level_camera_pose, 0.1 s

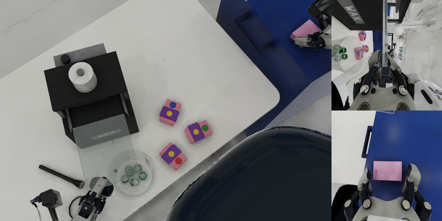R 401 878 523, -46 70 55, 76 0 65, 88. L -152 873 105, 41 0 91, 0 -100 0, 9. Camera 1052, 0 95 31, 100 0 0
R600720381454570555576500565088 L462718276541500591500400500009

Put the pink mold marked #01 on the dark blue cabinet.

R600717380453569555576500565089 L462718276541500591500400500000
